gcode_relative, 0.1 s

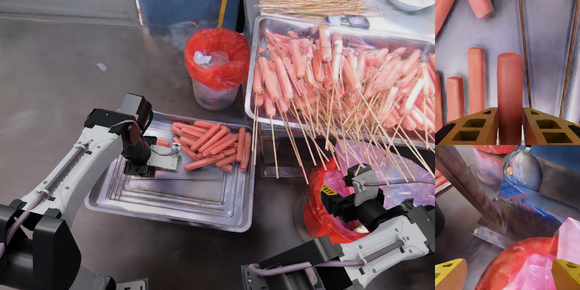R 183 -368 386, 87 16 -48, 27 -95 17, 65. L 304 91 315, 6 -21 -98, -97 22 -11, 18. Camera -13 -8 995, 47 -11 -87, -12 -99 6

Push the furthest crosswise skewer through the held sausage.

T1 G91 G1 X4.3 Y13.9 Z-3.0 A0.1 B-0.1 C2.1 S59.0
T2 G91 G1 X-0.3 Y2.9 Z2.8 A-1.0 B-2.5 C-0.4 S14.0
